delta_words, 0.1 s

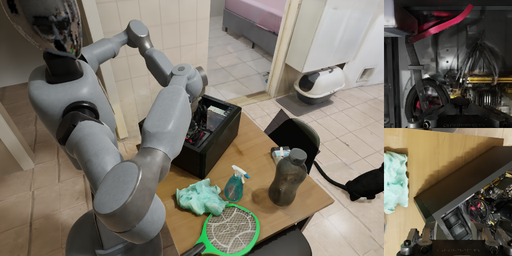R -20 606 681, -1 91 41, -44 -37 82, 48. L -63 913 967, 0 100 0, -84 0 55, 0. Camera 973, 0 66 75, 100 0 0

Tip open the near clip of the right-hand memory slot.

R close 1 L right 2 down 6 away 1 tipaway 0
